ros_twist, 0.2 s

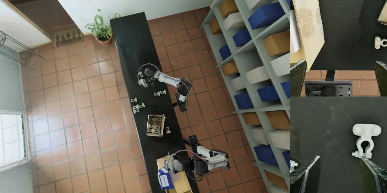R 303 -472 91, 54 10 -84, 14 -99 -3, 49. L 277 175 329, 52 1 -85, -1 -100 -1, 87. Camera 411 -145 1331, -4 -17 -98, -97 25 0

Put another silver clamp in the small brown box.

right_twist: {linear: {x: -0.004, y: -0.041, z: -0.032}, angular: {x: 0.01, y: 0.03, z: -0.04}}
right_gripper: {position: 0.050}
left_twist: {linear: {x: 0.000, y: 0.000, z: 0.000}, angular: {x: 0.00, y: 0.00, z: 0.00}}
left_gripper: {position: 0.087}
